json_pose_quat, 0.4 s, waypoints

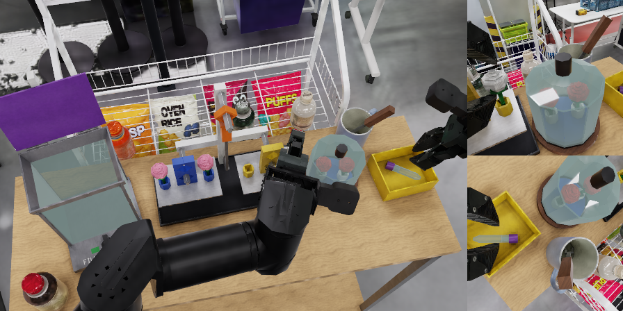R 576 -407 180, 22 31 -92, 82 -57 0, 26. L 618 -136 208, 70 -30 -65, -57 32 -76, 44. Camera 152 77 1088, 47 -8 -88, -17 -99 0
{"right": {"position": [0.576, -0.407, 0.180], "rotation": [0.089, -0.870, -0.454, -0.172], "gripper": 0.026}, "left": {"position": [0.618, -0.136, 0.208], "rotation": [0.242, -0.474, 0.776, -0.340], "gripper": 0.044}}

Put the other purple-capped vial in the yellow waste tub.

{"right": {"position": [0.567, -0.397, 0.181], "rotation": [0.091, -0.865, -0.463, -0.171], "gripper": 0.032}, "left": {"position": [0.610, -0.132, 0.213], "rotation": [0.241, -0.475, 0.776, -0.339], "gripper": 0.045}}
